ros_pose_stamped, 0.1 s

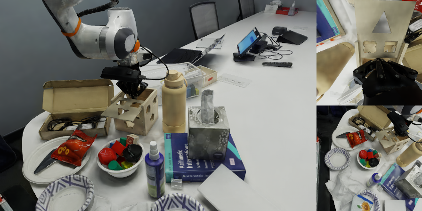R 581 211 119, 8 3 -100, -32 95 1, 0. Camera 69 -349 558, 65 55 -53, 63 -78 -4
pose: {position: {x: 0.5810, y: 0.2106, z: 0.1191}, orientation: {x: -0.162, y: 0.986, z: 0.009, w: 0.041}}
gripper: {position: 0.0000}

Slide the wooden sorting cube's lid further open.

pose: {position: {x: 0.5617, y: 0.2022, z: 0.1251}, orientation: {x: -0.160, y: 0.986, z: 0.009, w: 0.045}}
gripper: {position: 0.0004}
